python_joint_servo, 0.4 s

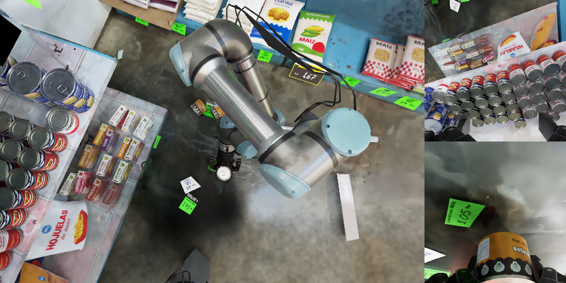R joints 77 10 124 -192 -64 -145, 159 -86 57, -37 52 -77, -82 -57 0, 67. L joints 72 -127 112 -103 -81 -16, 373 367 918, 47 1 -88, -1 100 0, 88. Camera 153 -4 1340, 11 -13 -99, -77 -64 0
right.servo_j([1.350, 0.171, 2.163, -3.350, -1.124, -2.527])
right.gripper.move(0.067)
left.servo_j([1.258, -2.212, 1.960, -1.794, -1.420, -0.280])
left.gripper.move(0.088)

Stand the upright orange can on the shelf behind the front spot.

right.servo_j([1.351, 0.157, 2.177, -3.352, -1.124, -2.527])
right.gripper.move(0.026)
